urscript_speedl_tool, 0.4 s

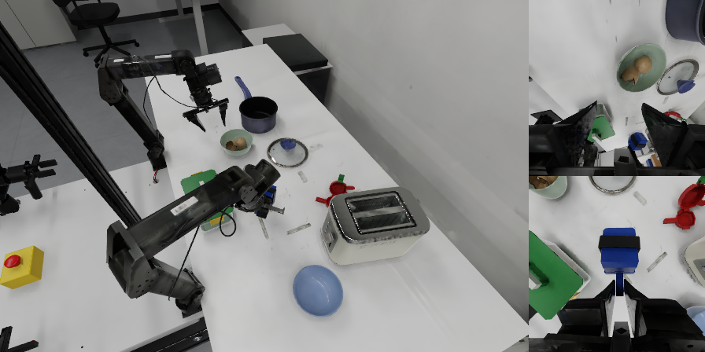R -19 671 422, 14 92 36, 93 0 -36, 12. L -189 648 764, 25 94 -24, 95 -18 27, 75. Camera 798, 0 78 63, 100 0 0

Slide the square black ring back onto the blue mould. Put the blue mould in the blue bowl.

speedl(in_tool([-0.075, 0.086, -0.033, -0.05, -0.09, 0.18]), a=5) # right
rq_move(255) # right
speedl(in_tool([0.000, 0.000, 0.000, 0.00, 0.00, 0.00]), a=5) # left
rq_move(35) # left
